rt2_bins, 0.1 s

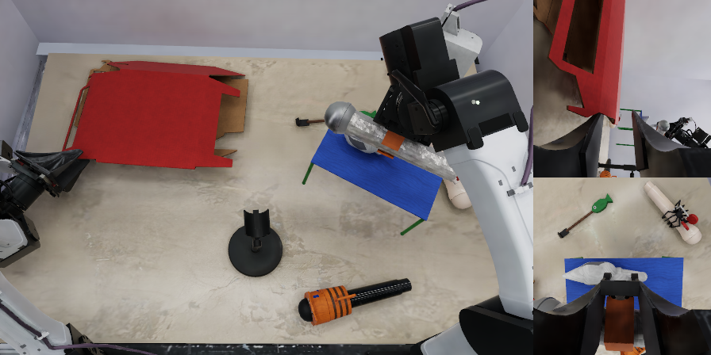R 374 -228 302, 61 -30 -73, -46 -89 -2, 36. L 403 384 88, 87 -49 -7, 7 -1 100, 30. Camera 13 10 862, 41 -3 -91, 0 -100 3

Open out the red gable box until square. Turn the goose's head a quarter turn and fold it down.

0 122 120 128 129 128 122 194 129 128 128 128 128 128 165
